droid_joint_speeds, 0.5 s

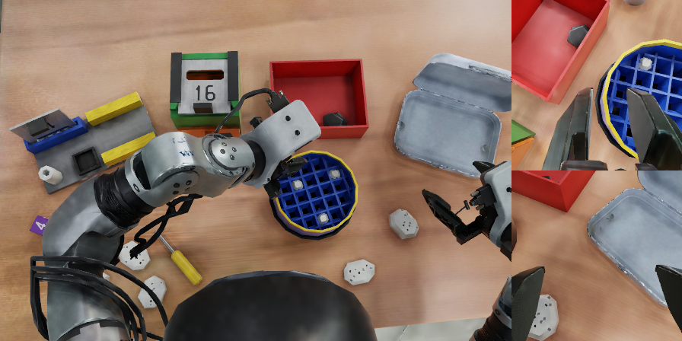R joints -7 -21 -42 -30 -15 51 82, 239 -270 92, 72 34 -60, 42 -91 -2, 82. L joints -74 35 -43 -10 -81 71 12, 285 -47 108, 27 -62 -74, -90 -44 4, 25. Camera 113 16 689, 25 -1 -97, -4 -100 0

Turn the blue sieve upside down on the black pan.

[0.00, 0.00, 0.00, 0.00, 0.00, 0.00, 0.00, 0.00, -0.03, -0.02, -0.03, 0.03, 0.03, 0.00, -0.04, 0.70]
